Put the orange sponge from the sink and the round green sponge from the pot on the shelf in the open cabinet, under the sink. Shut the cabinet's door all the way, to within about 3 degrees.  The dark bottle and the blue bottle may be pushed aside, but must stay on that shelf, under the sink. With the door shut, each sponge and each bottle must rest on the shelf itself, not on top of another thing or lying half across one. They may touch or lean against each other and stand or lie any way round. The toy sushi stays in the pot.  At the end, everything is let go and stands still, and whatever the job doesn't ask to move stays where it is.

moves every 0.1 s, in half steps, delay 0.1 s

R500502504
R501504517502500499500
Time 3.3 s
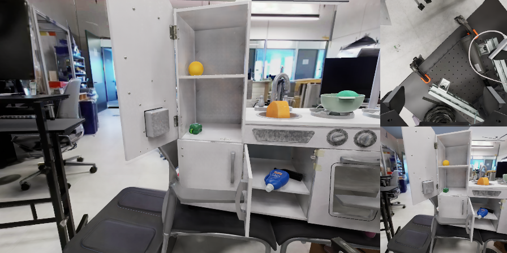C515 R586460310500600497592499460085

R502510534506498499500
R504514555508496499500
R505522572510496498500
R506528589512494497500
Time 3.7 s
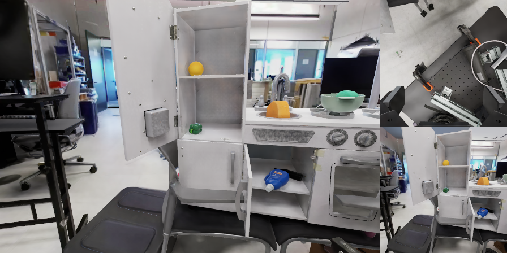C515 R587461317501600501592500461085

R506534600515494495500
R505540611517492495500
R504546620517492495500
R502552626520490496500
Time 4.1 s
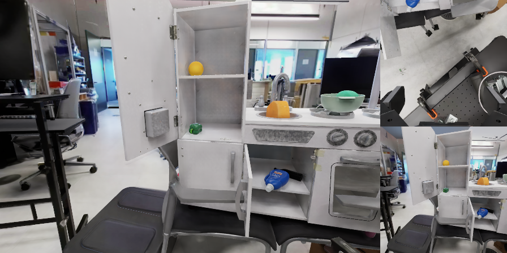C515 R588467336503599512593501464085

R502558630522490495500
R500564631524490494500
R498568632523490492500
R496570626524490494500
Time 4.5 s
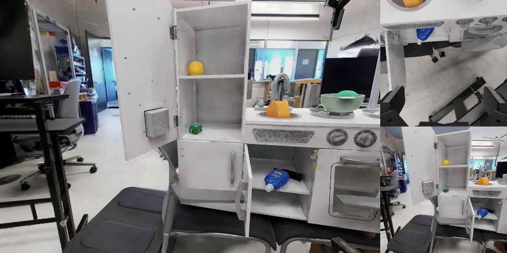C515 R588476360506596527595503470085

R493572623524490494500
R492576617524490494500
R489578610523490492500
R488580599525492491500
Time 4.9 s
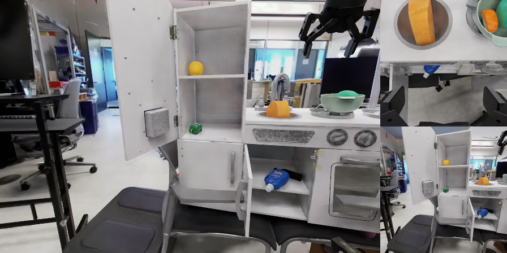C515 R587488382507590542597504476085

R486578589525492491500
R487578580524492494500
R486576569521492493500
R486574558521492493500
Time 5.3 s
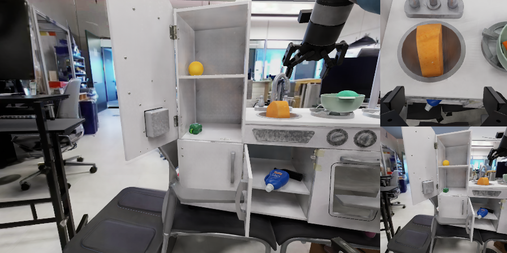C515 R585500399509582557598503481085

R484570548521494493500
R486566539519494494500
R487562530517494495500
R488556523515494495500
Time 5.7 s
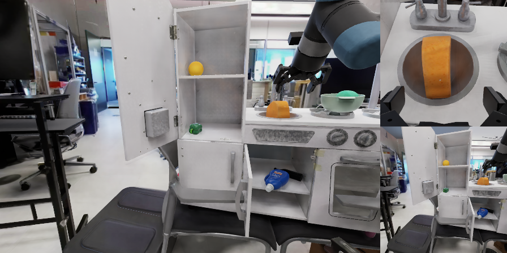C515 R583512409510572569599501485085

R487550516514496496500
R490542511511496495500
R492536506509498496500
R493528503506498498500
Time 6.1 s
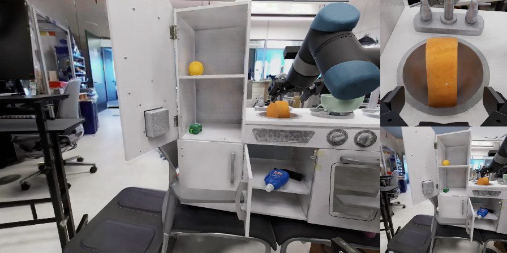C515 R581519412510565575599500487085

R496520500
R497512497
R498508496
R498508496
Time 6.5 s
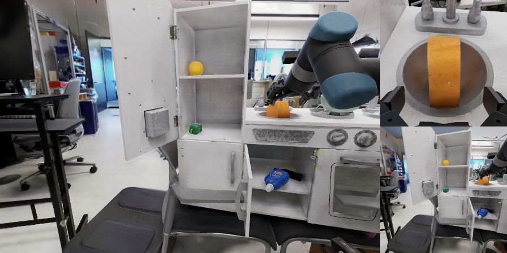C515 R581520413510564576599500487085

R499508498
R499506498
hold
hold
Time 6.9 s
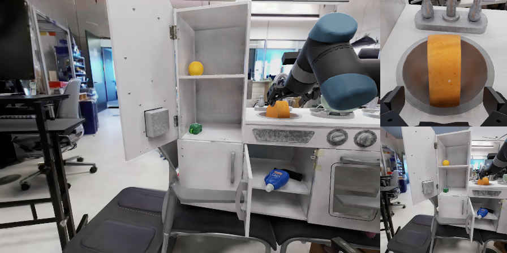C515 R581521412510565576599500487085

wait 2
R502510514506498499500
R506532548516498497500
R510554574526498495500
R511554565524500496500
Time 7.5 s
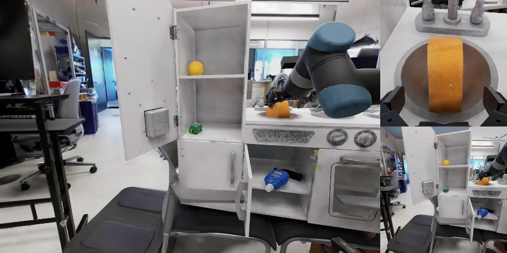C515 R581525417509560580599500488085

R508530534513500499500
R506508508
R503496503
R503494503
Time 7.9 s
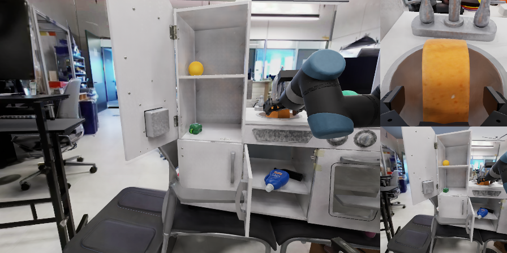C515 R582531423510554584599500489085

R503494503
R503494501
R503496501
R501496502
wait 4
R500498500500500500460
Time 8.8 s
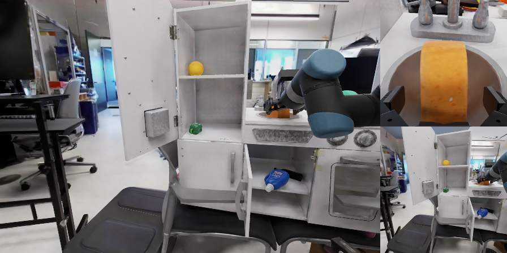C515 R582530423510553584599500488085

R500498500500500500460
R500498500500500500460
R500500500500500500460
R500500500500500500460
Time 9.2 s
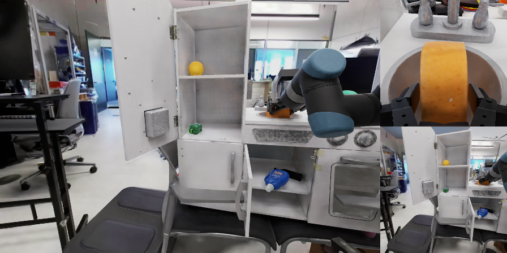C515 R582530423510553584599500488049

R500500500500500500460
R500500500500500500463
R500500500500500500463
R500500500500500500463
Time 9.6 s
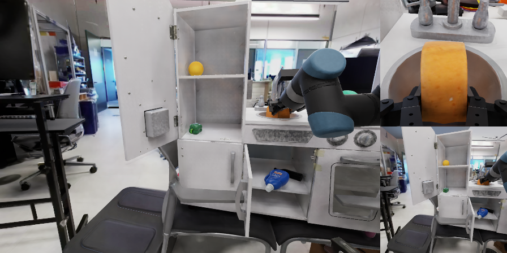C515 R582530423510553584599500488037

hold
R500488500
R500476500
R500466500
R499478498
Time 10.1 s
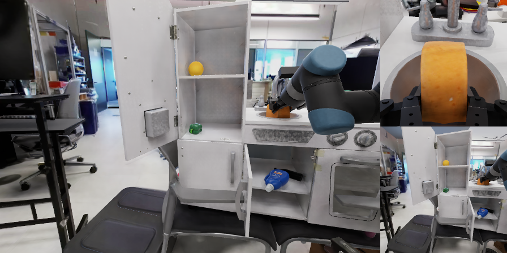C515 R582527423510553584599500488037

R501478497
R500478496
R499468494
R498480496
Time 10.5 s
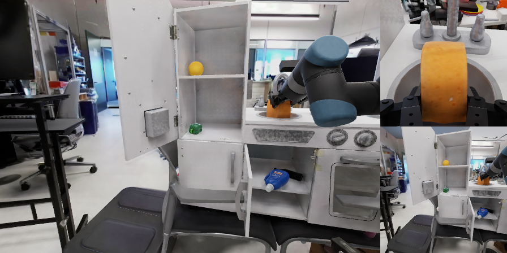C515 R582523423510553584599500488037

R498480494
R499478492
R497470488
R499480492
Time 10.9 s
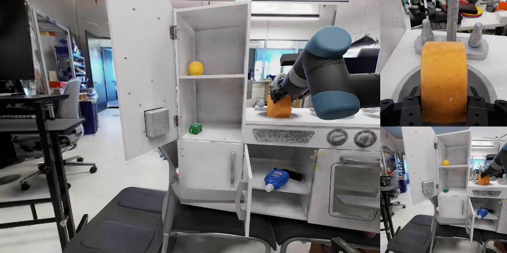C515 R582518422510553584599500488037

R498482490
R498480486
R496472482
R497482488
